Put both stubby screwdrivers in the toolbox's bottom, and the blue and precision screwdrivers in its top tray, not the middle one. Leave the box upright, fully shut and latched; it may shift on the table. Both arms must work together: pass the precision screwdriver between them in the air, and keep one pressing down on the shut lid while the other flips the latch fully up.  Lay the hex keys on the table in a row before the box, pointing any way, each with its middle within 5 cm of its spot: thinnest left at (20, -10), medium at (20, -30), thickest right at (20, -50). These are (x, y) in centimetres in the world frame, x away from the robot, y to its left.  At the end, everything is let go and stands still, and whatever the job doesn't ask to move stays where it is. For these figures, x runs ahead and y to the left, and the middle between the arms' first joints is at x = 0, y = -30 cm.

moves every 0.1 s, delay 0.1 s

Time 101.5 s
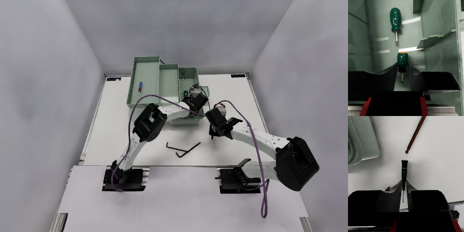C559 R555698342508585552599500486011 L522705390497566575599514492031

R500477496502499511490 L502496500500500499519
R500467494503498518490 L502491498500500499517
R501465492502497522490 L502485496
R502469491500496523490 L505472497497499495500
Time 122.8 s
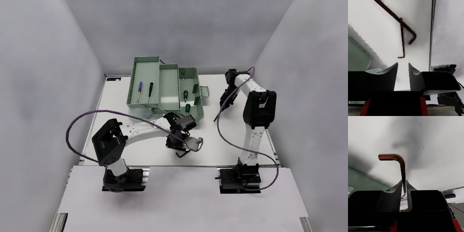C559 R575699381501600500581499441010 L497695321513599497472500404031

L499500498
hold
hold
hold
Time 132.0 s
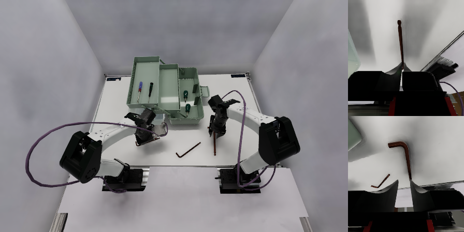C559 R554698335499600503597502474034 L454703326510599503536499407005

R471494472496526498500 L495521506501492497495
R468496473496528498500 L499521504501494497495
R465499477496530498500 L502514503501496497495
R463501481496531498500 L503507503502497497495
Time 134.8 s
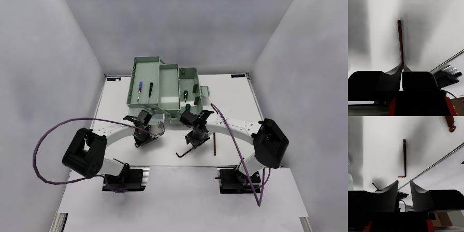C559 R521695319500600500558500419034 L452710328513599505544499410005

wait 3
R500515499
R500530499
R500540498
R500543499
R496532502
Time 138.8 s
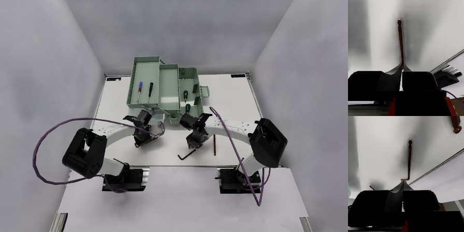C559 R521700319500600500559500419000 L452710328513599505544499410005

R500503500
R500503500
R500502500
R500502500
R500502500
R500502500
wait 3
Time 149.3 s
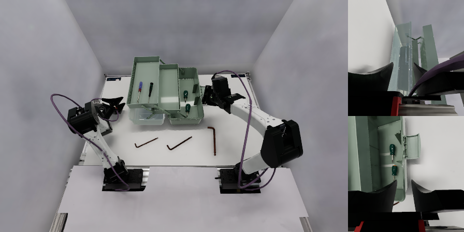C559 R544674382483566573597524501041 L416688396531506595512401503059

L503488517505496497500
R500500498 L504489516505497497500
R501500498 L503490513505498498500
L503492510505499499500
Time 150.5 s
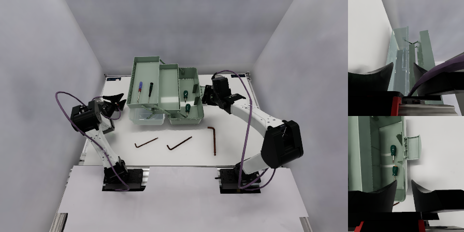C559 R544674383482565574597525501041 L417685401526502596507400501059

hold
hold
hold
hold
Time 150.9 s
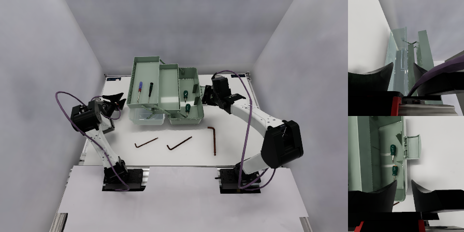C559 R544674382482566573597525501041 L417684401526501597507400499059

hold
hold
R496513504 L510502506
R492527508 L520503512
R492529508 L520504512
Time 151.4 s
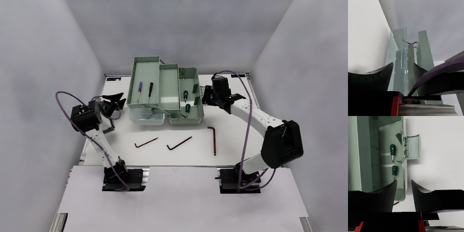C559 R544674382482566573597525501041 L417684401526501597507400499059

R490537510 L522505512
R489538511 L517506512
R489532513 L514505512
R491528512 L512504511
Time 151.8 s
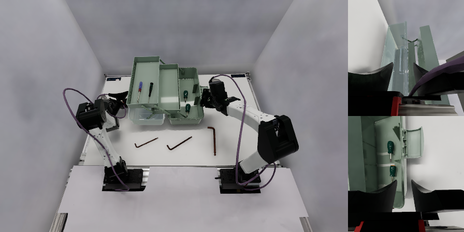C559 R543682383482567572597524502041 L425685405528501596508400499059

R493520511 L509504507
R494515509502502500500 L505504505
R495511507 L503504502
R497511504 L504504502
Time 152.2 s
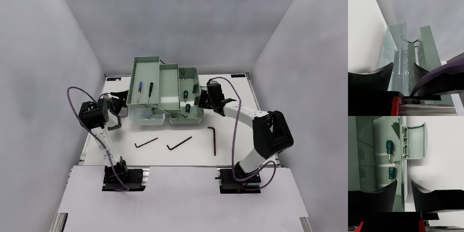C559 R541688386481566573597525502041 L427685408526500597508400498059

R498510503 L503504501
R499510503 L504504500
R499510502 L504504500
R499511502 L504505500
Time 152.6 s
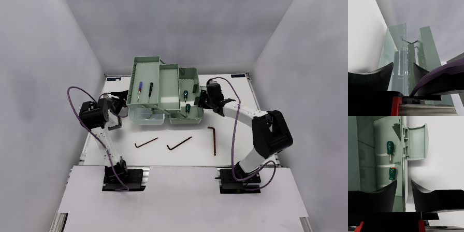C559 R541688386482566573597525502041 L427685408525500597508400498059

R499510501500501500460 L503505500498502499460
R500507500500501500460 L503504499499502499460
R501502501500501500472 L503502499499502500463
R501500501500501500491 L505506497498503500486
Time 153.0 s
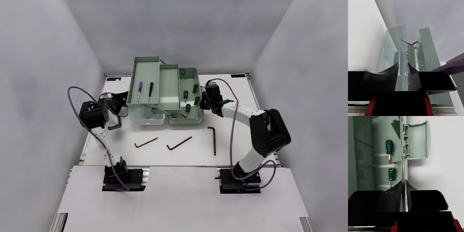C559 R540690387482566573597525501010 L427684409524499597508400497026

R501500501500501500491 L505506497498503500486
R501500501500501500491 L505506497498503500486
L504497497498502504490
L503488497498502508490
L505473497497502515490
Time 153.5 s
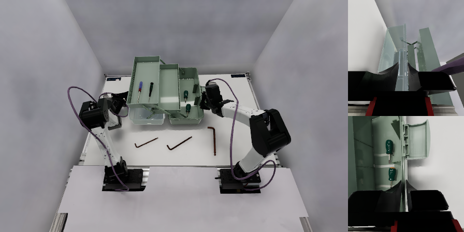C559 R540690387482566573597525501010 L427684409524499597508400497026

L507460497498502522490
L507460496501502520490
L511455496502501522490
L513454497502501523490
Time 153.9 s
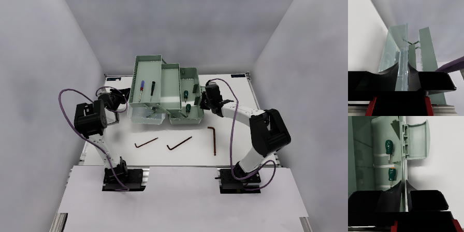C559 R540690387483566573597524501010 L428677409524508597522402503026

L512460498503501520490
L516456499503502523490
L520455499503502524490
L518460499503502521490
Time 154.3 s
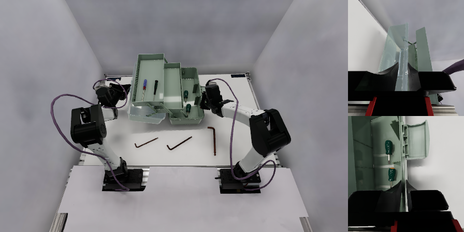C559 R541690387483566574597524500010 L430668408522513597538407503026

L522457499503502523490
L526456498503502524490
L523462498503502521490
L528460497502501523490
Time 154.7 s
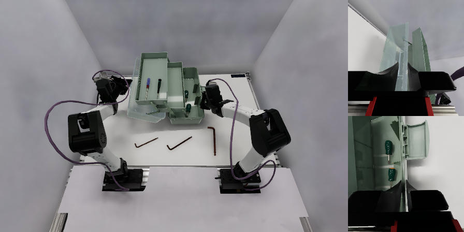C559 R541690387484565574597524500010 L434658409520517597554416503026

L531460497502502524490
L527466497502502521490
L530467496501502522490
R498500499 L533467495501501522490
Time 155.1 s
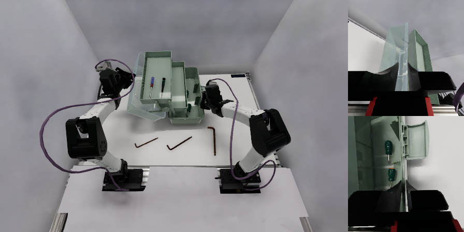C559 R541690387485565574597524499010 L440649410517519597568427503026

R498500499 L529472495501501520490
R498500499 L532472494501501521490
R498500499 L535474493500501522490
R498500499 L530478493499501518490
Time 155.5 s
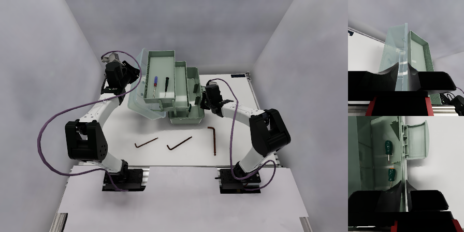C559 R541690387485565574597524499010 L448641410514521597580441502026

R497500499 L534479493499501520490
R497500498 L535481494499501520490
R497500499 L530485495499500517490
R498500499 L533486495498500519490
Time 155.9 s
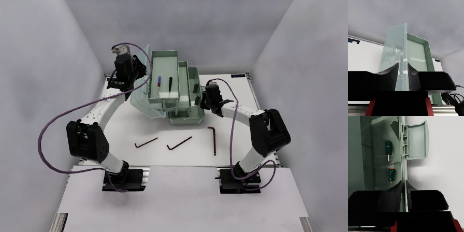C559 R541690387485565574597524499010 L457634410509523597591458501026

L537486495498500520490
R498500499 L531489495498500517490
R498500499 L534491495498500518490
R498500499 L536492495498500519490
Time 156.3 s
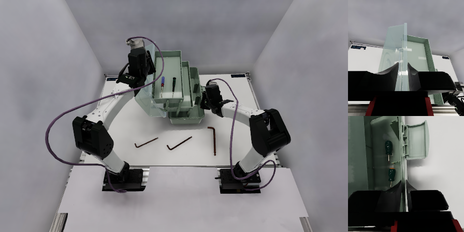C559 R541690387485565574597524499010 L469629410505525597597478501026

L531493495498500517490
L535495495499499519490
L535497495499499518490
L530497495499499517490
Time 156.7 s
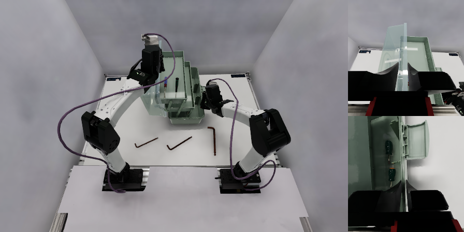C559 R541690387485565574597524499010 L480626410501526597600495501026

L529499495499499516490
L524501495499499514490
L522501495498499513490
L520501495498499512490
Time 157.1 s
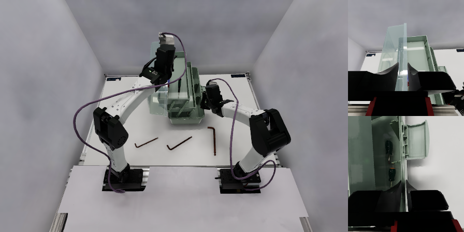C559 R541690387484565574597524499010 L489626410497525597599510501026

L516501495498499510490
L512501495499499508490
L510501494499499507490
L509501494499499507490
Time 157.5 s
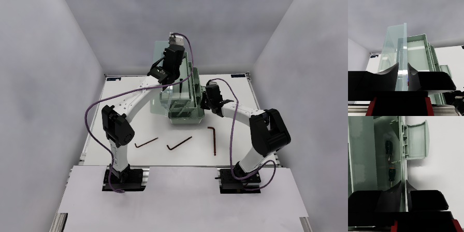C559 R541690387484565574597524499010 L494626410495526596598519501026

L509501495499499507490
L509501494499499507490
L507501494499499506490
L504501494499499505490
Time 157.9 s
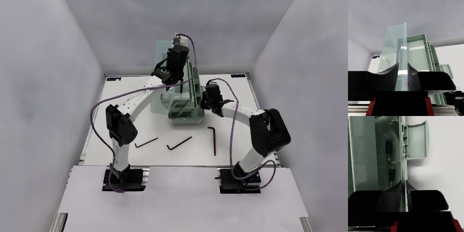C559 R541690387484566574597524499010 L497627410493525596597524501026

L502500494499499504490
L501500495499499503490
L500500495499499503490
L500500495
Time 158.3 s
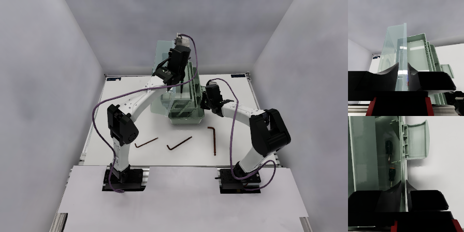C559 R541690387484566574597524500010 L498627410493525597597525501026

L499500495
L499499495
L499499496
L499499497
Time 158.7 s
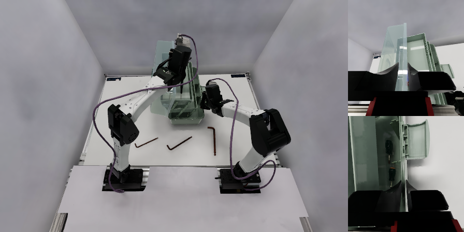C559 R541690387483566573597524500010 L498627410492525596596526501026

L499499497
R502500501 L500499498
R502500501 L500499498
R502500501 L500499498
R502500501 L499499498
R502500501 L500499498
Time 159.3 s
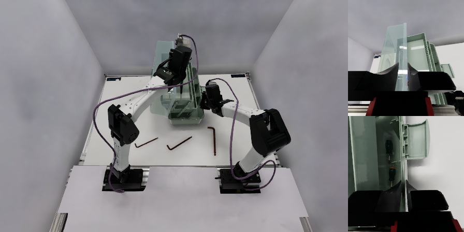C559 R540690387482566573597525501010 L498627410491526596596527502026

R502500501
R502500501
R502500501
R502500501
R502500501
R502500501501501499527 L500499499500500500515
R502500501501501499527 L500499499500500500515
R503500501501501499524 L500499499500500500513
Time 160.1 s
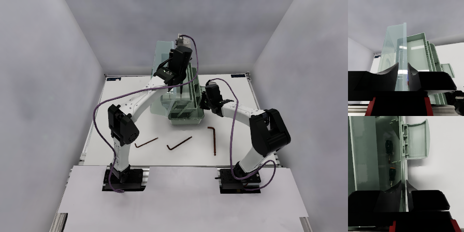C559 R540690386482566573597525501023 L499627409492526596596528500033

R506500502 L493497505502498498500
R507500503 L488496509502497497500
R507501502 L489495508502497497500
R506501501 L489495508503497497500
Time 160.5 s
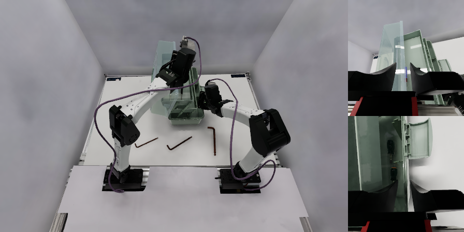C559 R539690386481566573596526501036 L503628406495528596595530496040

R505501501 L492489505502497497500
R504500501 L495483502502497497500
R506490499 L503476496502498497500
R508481496 L511471492502499497500
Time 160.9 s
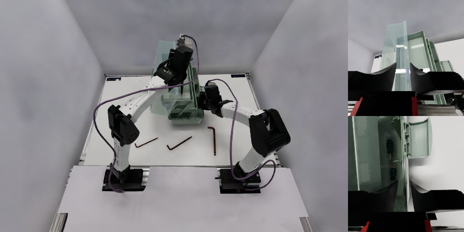C559 R539691386482566573597526501036 L499626408493528596596529498040

R511468492 L514476491
R513455488 L514486492
R517448490505495501500 L506489492498500496500
R520447493508490501500 L496485493498501491500
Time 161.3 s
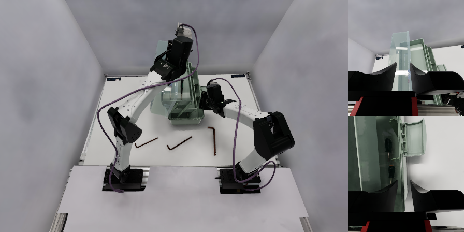C559 R542688384483567572597524500036 L499615407493525597597526500040

R527463498511484500500 L482482495499502484500
R530481500513479500500 L473477497500504478500
R519495497509481499500 L475476497501503480500
R514505501510478500500 L473471495503504477500
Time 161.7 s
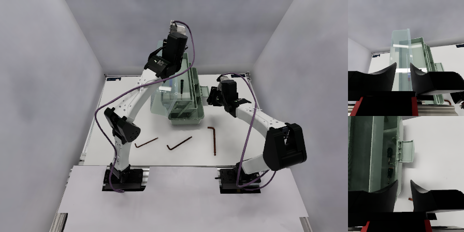C559 R554677384478560577597523510036 L493614407496530595599516499040

R509503507514475501500 L476474494503506475500
R503499508514478502500 L486485495502506480500
R508508511514478502500 L481486499503505477490
R503513512516475502500 L480485500504506475490
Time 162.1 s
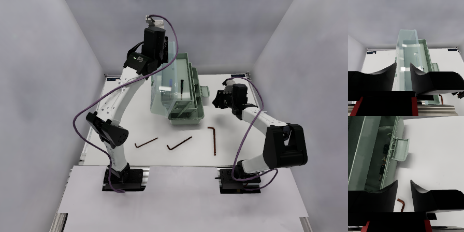C559 R561681385467554577594521525036 L481610405502532595600499498039

R499510510514478502500 L489488500504506479492
R502515512515478502464 L482486501505506476500
R498513516517476502464 L483485500507506474500
R496507515516478502477 L491489499506507478500
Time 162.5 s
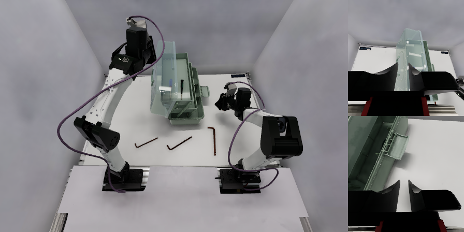C559 R565689388455547575589519542012 L471612405508535593598482498030

R496513517516478502500 L484490501506506477500
R491510522518476502500 L485490502508507475500
R490503522517479502500 L492493501507507479500
R486499530517479503500 L489496501507506478500
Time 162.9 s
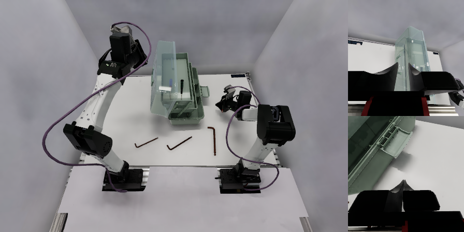C559 R566700392442541571581516557000 L461617404515535592593463499030

R481489538520478503500 L493496502508507477500
R481483538519480503500 L496497501507507480500
R477485537517479503500 L494500502507506480500
R472484532515479503500 L498501503508506479500
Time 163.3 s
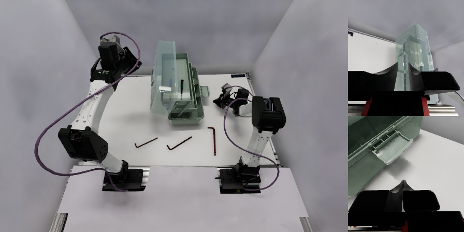C559 R564702402433532567572509568000 L454623404521534591586448499030

R471482532515480503500 L501503501508506480500
R476485520511484503500 L501509501507505478500
R480489506506488503500 L502510502508505477500
R486490499503491502500 L506503502508505481500
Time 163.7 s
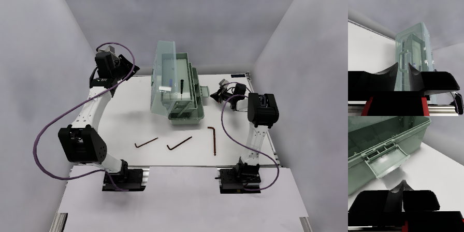C559 R560701412424523561563501578000 L450634404528532590573432501030

R489490499503493502500 L507505502508505480500
R489490500502493502500 L509505503509505479500
R490491500502494502500 L509506503508504482500
R491492500501495501500 L508512503506504481500
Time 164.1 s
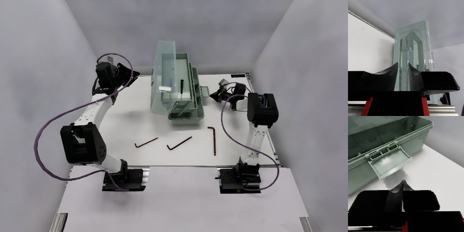C559 R559700412422521559560500580000 L449643403535528590559419502030

R493497498500496501500 L509510506507503482500
R496500498 L509516506506503482500
R499502498 L508513506504503487500
R501503499 L507507505505503489500
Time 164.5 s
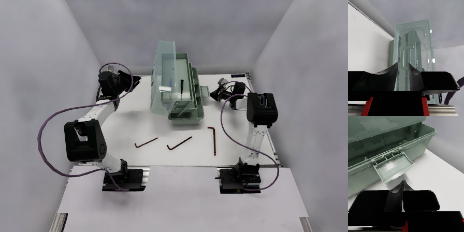C559 R557698412419519555556499583000 L450650402539523589545411503030

R501503500 L507500505506503490500
R501503500 L506503504506502491500
R501502500 L506508503504502492500
L506508503503502493500
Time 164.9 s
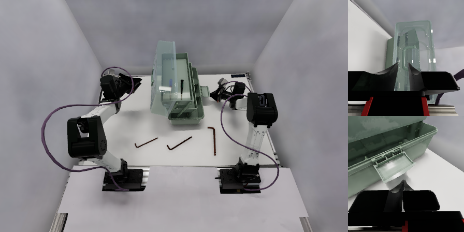C559 R556698412419519555556500583000 L450652403541519589538407502030

L506505503504502493500
L505504503504502494500
L505505502504502494500
L505505502503502495500
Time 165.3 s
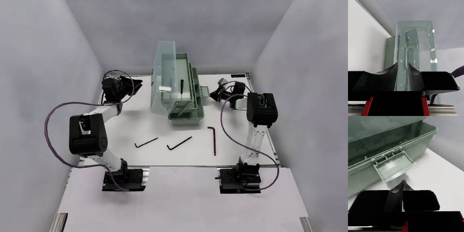C559 R556698412419520555556500583000 L451656403542517589531405503030

L505502501504502497500
L505499502504502498500
L505499501504502499500
L504499501504502499500
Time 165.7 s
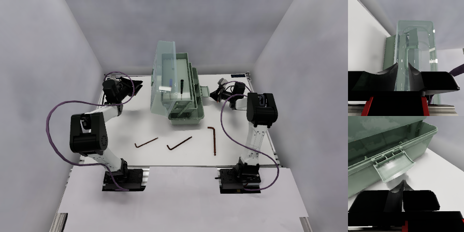C559 R556698412419520555556500583000 L451657403542515589528404503030

L504500501503502499500
L504501501
L503499501
L503498500
